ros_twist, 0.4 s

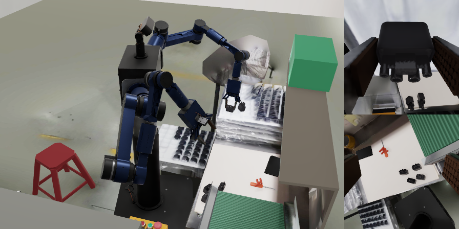R 293 -460 512, 55 8 -83, -53 -74 -42, 75. L 478 223 214, -10 -27 -96, 93 -36 0, 49. Base. Camera 185 -1535 1352, -4 82 -56, 100 4 0

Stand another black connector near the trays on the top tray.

right_twist: {linear: {x: 0.000, y: 0.000, z: 0.000}, angular: {x: 0.00, y: 0.00, z: 0.00}}
right_gripper: {position: 0.075}
left_twist: {linear: {x: -0.001, y: 0.000, z: -0.016}, angular: {x: 0.00, y: 0.01, z: 0.00}}
left_gripper: {position: 0.071}
cmd_vel: {linear: {x: 0.000, y: 0.000}, angular: {z: 0.000}}
